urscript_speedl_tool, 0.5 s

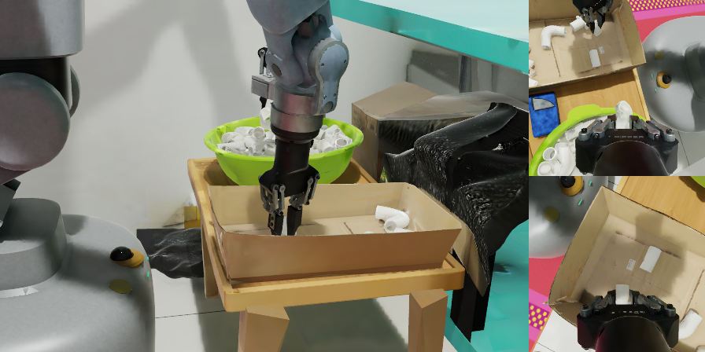R 28 436 951, -8 99 11, 81 0 59, 24. L 10 303 1187, -24 96 -14, -97 -23 10, 23. Camera 477, 0 33 94, 100 0 0

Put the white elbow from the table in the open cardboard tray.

speedl(in_tool([-0.003, -0.002, 0.015, 0.00, 0.00, 0.00]), a=5) # right
rq_move(245) # right
speedl(in_tool([0.009, -0.007, 0.000, -0.02, 0.01, 0.00]), a=5) # left
rq_move(243) # left
